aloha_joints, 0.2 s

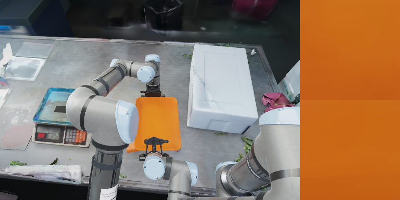R joints -9 -92 -149 -25 65 79, 293 -21 28, 43 0 -90, 2 -100 1, 53. L joints -104 -135 -70 -92 83 166, 566 -11 30, -47 -1 -88, -2 100 0, 52. Camera 2 -32 956, 56 4 -83, 3 -100 -3
[-1.816, -2.364, -1.215, -1.600, 1.445, 2.900, 0.60, -0.149, -1.607, -2.598, -0.430, 1.135, 1.376, 0.60]

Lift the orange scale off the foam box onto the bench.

[-1.818, -2.368, -1.225, -1.597, 1.444, 2.902, 0.60, -0.153, -1.632, -2.600, -0.400, 1.125, 1.375, 0.60]
